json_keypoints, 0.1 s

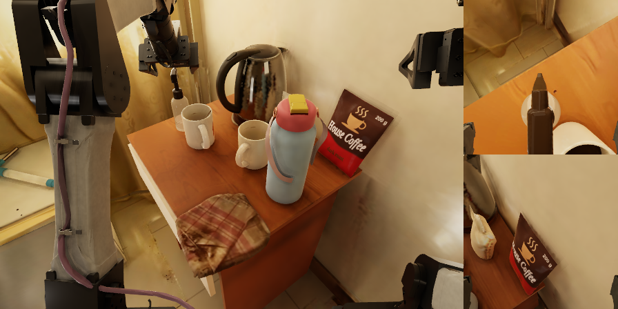R 271 -275 316, 85 0 -53, 0 -100 1, 90. L 547 183 185, 50 2 -87, 5 -100 1, 89. Camera -110 31 510, 72 1 -69, -1 -100 -3
{"right": {"points": [169.1, -274.6, 379.8, 270.8, -220.1, 315.9, 271.2, -329.6, 316.9]}, "left": {"points": [487.3, 180.8, 288.6, 550.0, 129.3, 185.0, 544.3, 237.7, 184.4]}}

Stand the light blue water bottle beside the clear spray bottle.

{"right": {"points": [169.1, -274.6, 379.9, 270.9, -220.0, 316.1, 271.2, -329.6, 317.0]}, "left": {"points": [456.1, 172.4, 332.2, 517.0, 117.2, 229.1, 517.0, 226.5, 228.5]}}
